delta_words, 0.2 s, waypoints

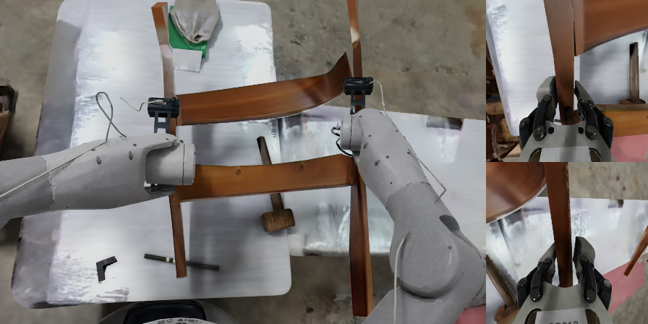R 471 787 482, 40 72 57, 91 -39 -14, 27. L -33 811 371, -1 85 53, 100 -3 6, 29. Camera 1002, 16 91 39, 98 -18 0

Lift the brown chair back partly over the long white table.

R right 60 away 10 ccw 1 close 27 L right 60 away 20 ccw 1 close 29
